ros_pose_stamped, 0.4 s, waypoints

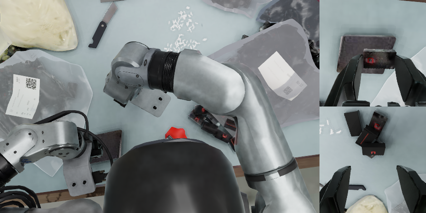R 268 71 83, 24 1 -97, -76 63 -19, 54. L 119 174 56, -17 -4 -98, -12 99 -2, 37. Camera 109 18 698, 16 -1 -99, -9 -100 0
right_pose: {position: {x: 0.2678, y: 0.0708, z: 0.0834}, orientation: {x: -0.429, y: 0.895, z: -0.050, w: 0.112}}
right_gripper: {position: 0.0544}
left_pose: {position: {x: 0.1190, y: 0.1741, z: 0.0563}, orientation: {x: 0.058, y: -0.994, z: 0.013, w: 0.088}}
left_gripper: {position: 0.0369}

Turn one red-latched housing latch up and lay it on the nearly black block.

right_gripper: {position: 0.0553}
left_pose: {position: {x: 0.1160, y: 0.1757, z: 0.0535}, orientation: {x: 0.060, y: -0.994, z: 0.010, w: 0.093}}
left_gripper: {position: 0.0251}
